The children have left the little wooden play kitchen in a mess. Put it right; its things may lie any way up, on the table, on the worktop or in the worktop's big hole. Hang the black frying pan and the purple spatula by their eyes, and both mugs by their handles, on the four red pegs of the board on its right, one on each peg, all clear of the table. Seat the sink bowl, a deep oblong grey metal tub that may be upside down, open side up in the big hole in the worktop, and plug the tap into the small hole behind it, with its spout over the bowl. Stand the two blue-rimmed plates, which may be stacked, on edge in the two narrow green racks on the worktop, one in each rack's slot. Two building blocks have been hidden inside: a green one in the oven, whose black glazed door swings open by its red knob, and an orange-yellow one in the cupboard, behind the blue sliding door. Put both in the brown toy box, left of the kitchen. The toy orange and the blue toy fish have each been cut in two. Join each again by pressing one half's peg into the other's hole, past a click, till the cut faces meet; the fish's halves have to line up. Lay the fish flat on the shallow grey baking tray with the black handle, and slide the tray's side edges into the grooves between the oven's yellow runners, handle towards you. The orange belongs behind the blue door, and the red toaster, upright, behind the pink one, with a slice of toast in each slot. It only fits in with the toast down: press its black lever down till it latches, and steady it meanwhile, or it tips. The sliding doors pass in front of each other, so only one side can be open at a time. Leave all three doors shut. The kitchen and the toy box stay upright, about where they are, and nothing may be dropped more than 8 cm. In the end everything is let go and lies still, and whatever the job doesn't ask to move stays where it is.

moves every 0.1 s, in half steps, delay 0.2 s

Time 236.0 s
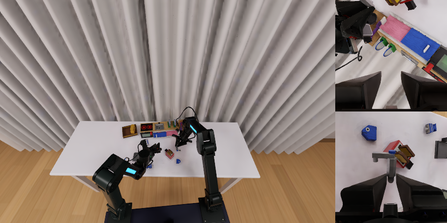C547 R516737381450582471414450507014 L483715375538530587424564511030

R465484507483540509490 L506504504
R467484507483540511490 L506504504
R467482509483540511490 L504504502
R467484509483540509490 L504506502
R467484509485540509490 L504506502
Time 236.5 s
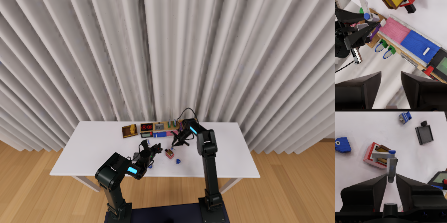C547 R508734381438575478424449540014 L484716376538530587424564511030

R467482509485540509490 L504506504
R469482512483540509490 L506504504
R467482513483540509490 L506504502
R467484511483540509490 L504504502
R469482512485540511490 L504504504
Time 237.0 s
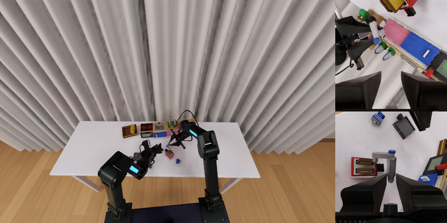C547 R502731382429569489443453567014 L485718376538530587424564511030

R481486513491526507490 L502502504
R483486513493524507490 L502502502
R481488509492524505490 L502504502
R479488508492524505490 L504504502
R487492509496516504490
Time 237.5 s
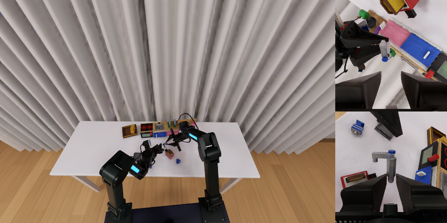C547 R496729383424565499464459584014 L486719376538530587424564511030

R491494511496516502490 L502500502
R489494509496518502490 L502502502
R485490509496520504490 L502504502
R487490511496520504490 L502504502
R493492511498514502490
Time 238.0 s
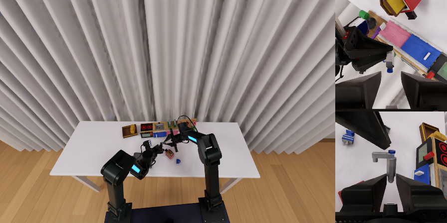C547 R493728383423563505477464590014 L487719376538530587424564511030

R499496510500506500490
R501498508
R502498506
R502498506
R502500504
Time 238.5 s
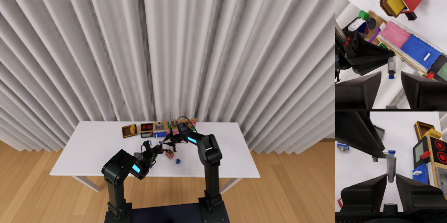C547 R491726384422562509483466593014 L487720377538530587424564511030

R502500504
R502500504
hold
hold
hold
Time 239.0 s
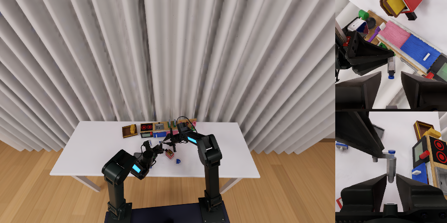C547 R492726384422562509483466592014 L487720377538530588424564511030

hold
L505504510
L509506519
L507506517
L505506512
L505508512
L505508512498500502500
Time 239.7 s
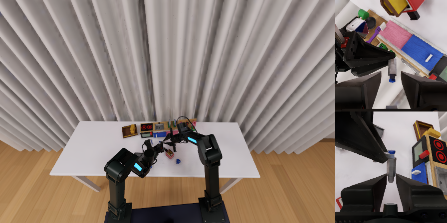C547 R492727384423562510484465592014 L488721379538530588424564511030

L505506512
L503506508
L502508506
L502508506
L500506504498500502490
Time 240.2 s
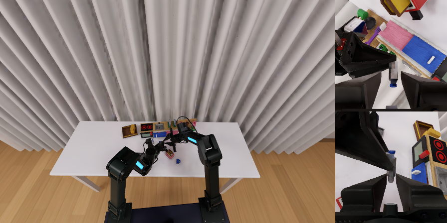C547 R492727384423563510484465592014 L490721382537530588424564510030

L498504502498500502490
L498504500498500502479
L498502500498500500484
L500498500500502500491
L502498500500502500492
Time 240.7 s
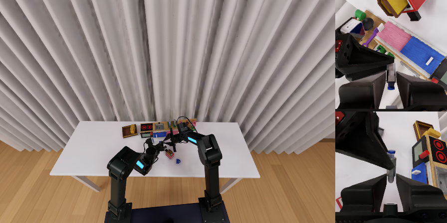C547 R492727384422562510484465592014 L490722383537531588423564509015

L500498500500502500492
hold
hold
hold
hold
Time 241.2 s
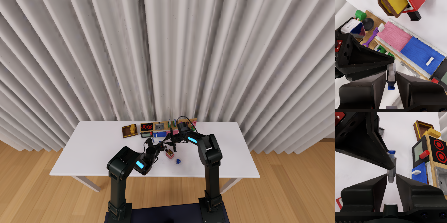C547 R492726384422562510484465592014 L490722383537532587423564509014

R500500500500500500514 L500500500
R500500500500500500510
R500500500500500500507
hold
R512490499
R524480496
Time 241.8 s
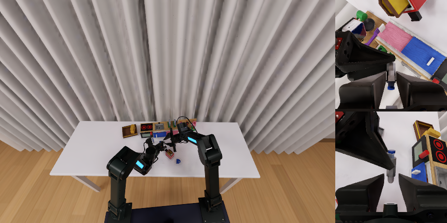C547 R492727384423563510484465592023 L490722383538531587424564510014

R533472495
R533472493
R539478485511494493500 L497488514495498508490
R545482484523490484500 L496476528491496515490
R555486484532488476500 L493472540486496521490
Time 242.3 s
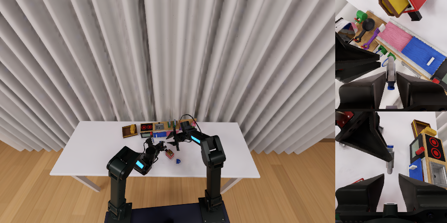C547 R498722384423563511483464592023 L490722383538532587423563510014

R561492485532486474500 L489482539484498525490
R568496481532486474500 L487488543482498525490
R572498480532486474500 L486488549482498525490
R574498480534486475500 L486490555482496525490
R576498480534486475500 L485494557484496525490
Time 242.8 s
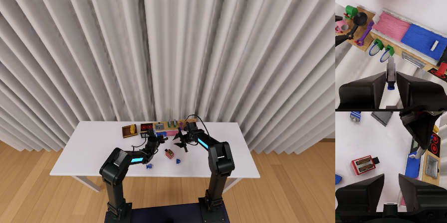C547 R512719380433572520468448579023 L489714394531544585415552504014

R576500480534484477500 L485500557484498523490
R576500482534484477500 L483500559484498523490
R549500490523490484500 L487502537487498515490
R549498490523490484500 L489508535487498515490
R561498485528488482500 L490510547487498517490
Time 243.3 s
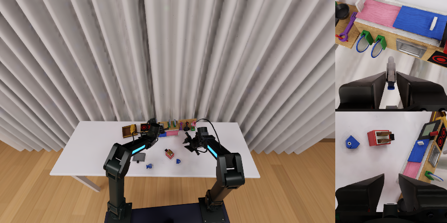C547 R529719375444577532450438561023 L487711408521556580407538498014

R551498488523490484500 L489508539491498515490
R551498490524490482500 L485512537489496515490
R559498485528488482500 L488514545489498517490
R553498488523490484500 L489512535491498515490
R551496490525488484500 L487520533489498517490
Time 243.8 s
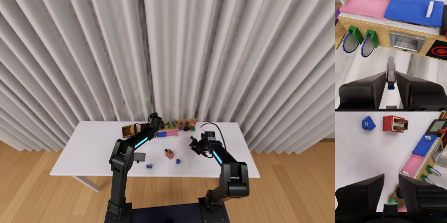C547 R541720371451577541439436547023 L485712418514563576404527495014

R559496487530486480500 L489524541486496519490
R549496490523490486500 L489522533489498515490
R543494491523488486500 L486530523489496515490
R543492489523488486500 L490530523489498513490
R543492489523488486500 L492532521489498513490
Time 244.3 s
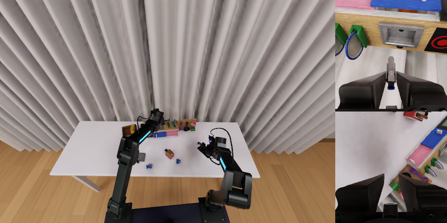C547 R555720367459575551428439532023 L484715428505570572401515492014

R525494494517490491500 L491524511491498509490
R518492495515490493500 L491520509493496509490
R518492497515492493500 L493518509495498508490
R520492498515492493500 L495522508495498508490
R516492497512494495500 L496520506493498507490
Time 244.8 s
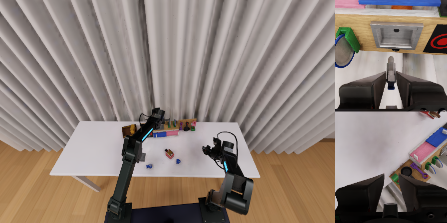C547 R564720365462572558421442521023 L483720432499573568401507491014

R512492499510494497500 L496516506495498508490
R510492499510494497500 L496514506496498506490
R510492499510494497500 L496516506496498506490
R510492499510494497500 L496516504496498506490
R506492500510496499500 L496514502496498504490
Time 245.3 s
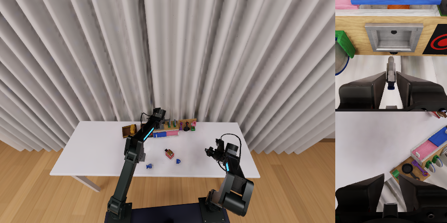C547 R568720363464570561418445515023 L482723434496575566400503491014

R500492502506496498500 L496510500
R498492504 L498506498
R498492504 L498506500
R496492504 L498506500
R496494502 L498506500
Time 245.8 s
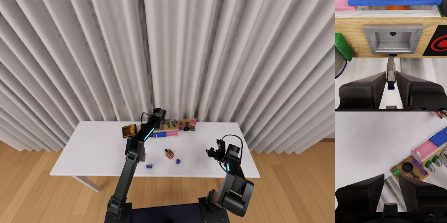C547 R569720363465569563416446512023 L482724435495576565400501491014

R496494502 L498504498
R498496502
hold
hold
hold
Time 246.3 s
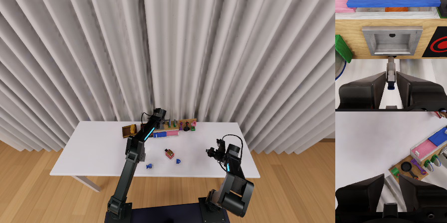C547 R569720363464569563416446511023 L482725434494576565400500490014

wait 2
L498502500
L496502500502500502490
L496508502
L498510502
L500506502
L500508502
L500512504
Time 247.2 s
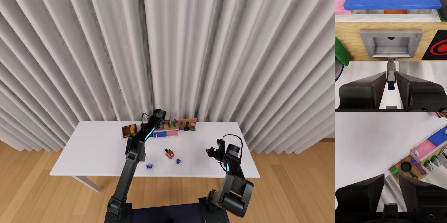C547 R569719363464568563417446511023 L482726435493576565401500489014

L500512504
L500514502
L502512502
L502512502
L502508500
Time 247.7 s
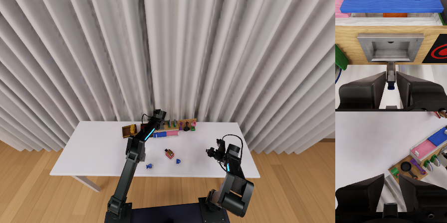C547 R569719363464568563417446511023 L481728435493575565401500489014

L500504500
hold
hold
hold
hold
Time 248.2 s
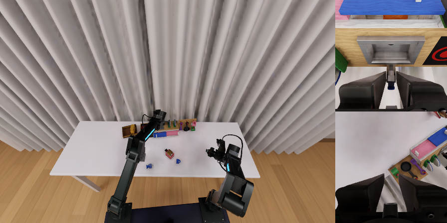C547 R569719363464568563417446511023 L481729435493575565401500489014

hold
hold
R489506513502498496494 L502502500498500500514
R476510524505496492494 L500502500498500500514
R471514532505496488500 L500502500498500500511
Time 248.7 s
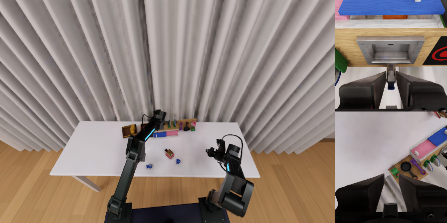C547 R569719364463568563416446510022 L481729435493575566401500490015

R473516534503498488500
R475518534503498488500 L503484488
R477518534503498488500 L504474478
R477516534503498486500 L502464474
R475514536505498486500 L504458474
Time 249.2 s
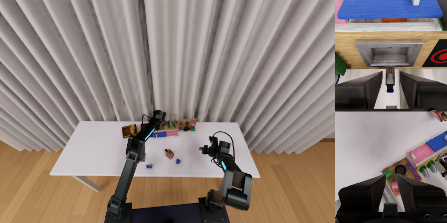C547 R561723371464569563412452503018 L481730434493576564401499490026

R479510532505500488500 L482458469504496504500
R484510527505500490500 L461454465503492510500
R488510525503500490500 L449450464503490514500
R486510525503500490500 L443452461503490514500
R486510525503500490500 L439458457501492512500
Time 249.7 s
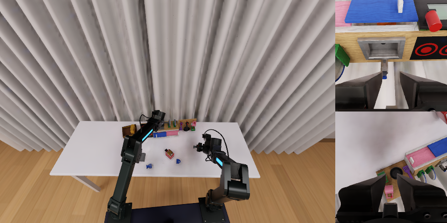C547 R554726377467570564408460497018 L478721426490576564401496489026

R484510525503500492500 L441460457501492512500
R486510525503500492500 L443460457501494510500
R484510525505500490500 L444464453499494510500
R486510525505500490500 L442466453499494510500
R486510525503500490500 L442470449497494508500
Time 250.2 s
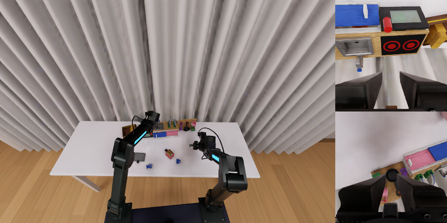C547 R549728382469571564406466493018 L465712415480575563402488484026

R486508525503500492500 L444474447496496506500
R484510523503500492500 L444478445496496506500
R484512523503500490500 L446482444496498502500
R484512523503500490500 L451486440494498500500
R486510523505500490500 L450486442494498500500
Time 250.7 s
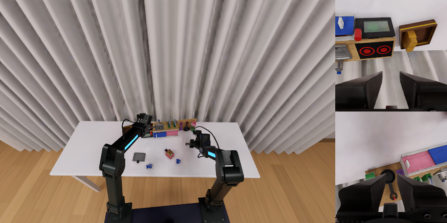C547 R545730387471571564405471489018 L453707404475576560403483481026

R486510525505500490500 L455490438494500498500
R486510525503500490500 L455494436493500493500
R484510525503498490500 L457496436493500493500
R484512523503498490500 L461500435495502492500
R484514521503498490500 L465504433495504488500
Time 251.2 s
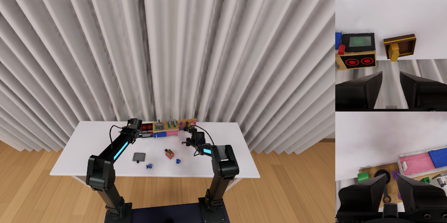C547 R539732393474571565404477486018 L439705388476580555403484480026

R486512523503500490500 L465504433495504486500
R486512523505500490500 L469508433497504484500
R486512523505500490500 L473512432499504482500
R484512523503498490500 L477514434502506480500
R493508515503500492500 L487504463503506488500
